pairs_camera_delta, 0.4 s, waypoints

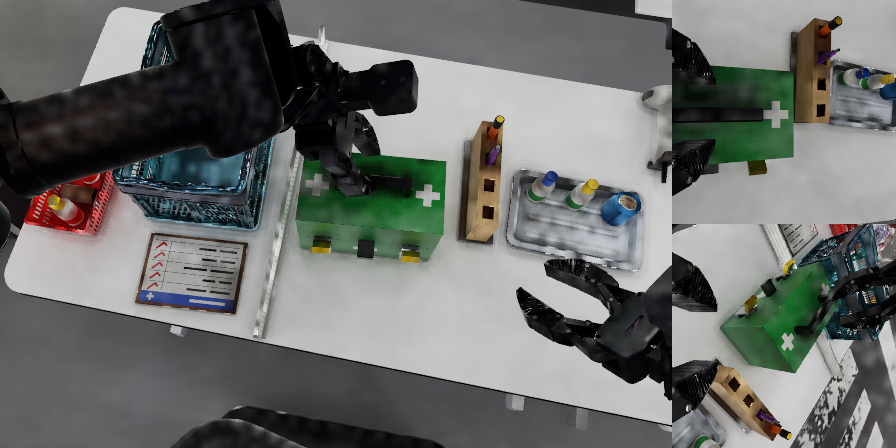R 261 78 704, -52 -36 78, 75 -63 22, 44. L 45 -77 770, 43 34 84, -10 94 -33, 49. Camera 913, 0 -33 -94

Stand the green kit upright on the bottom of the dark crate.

R: position x=+1 y=+1 z=+0 rotation rx=-0.1 ry=+0.1 rz=+0.0 grip=+1 | L: position x=+1 y=+15 z=+37 rotation rx=-0.1 ry=+0.0 rz=+0.2 grip=+1
